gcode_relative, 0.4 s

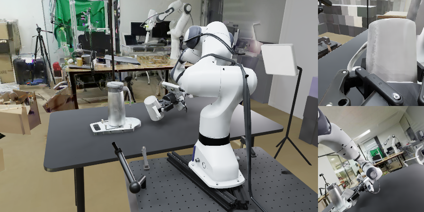R 494 132 101, -50 84 -20, 86 51 -1, 79. Camera -774 403 587, 91 -22 -34, -23 -97 2

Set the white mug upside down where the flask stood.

G91 G1 X0.4 Y-0.6 Z-1.0 A0.1 B0.0 C0.3 S38.8
